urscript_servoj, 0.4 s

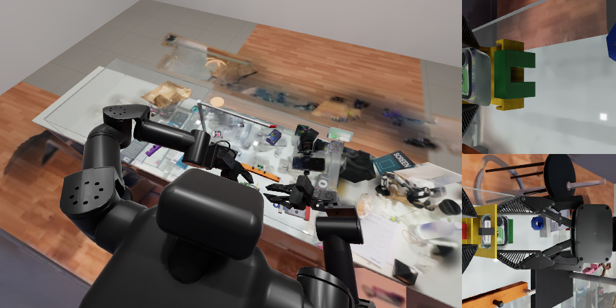R joints 3 -35 7 -120 0 23 78, 338 -94 103, 2 82 -57, 100 -2 0, 26. L joints -79 47 -104 -117 -127 -32 19, 341 -8 51, -2 -64 -77, 100 -3 0, 53. Camera 22 -66 894, 46 21 -86, 41 -91 0
servoj([0.0485, -0.6106, 0.1263, -2.0906, -0.0018, 0.3967, 1.3581]) # right
rq_move(190) # right
servoj([-1.3836, 0.8191, -1.8112, -2.0498, -2.2239, -0.5649, 0.3236]) # left
rq_move(123) # left

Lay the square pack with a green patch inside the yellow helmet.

rq_move(189) # right
servoj([-1.3433, 0.7954, -1.8309, -2.0016, -2.2580, -0.5275, 0.3170]) # left
rq_move(139) # left
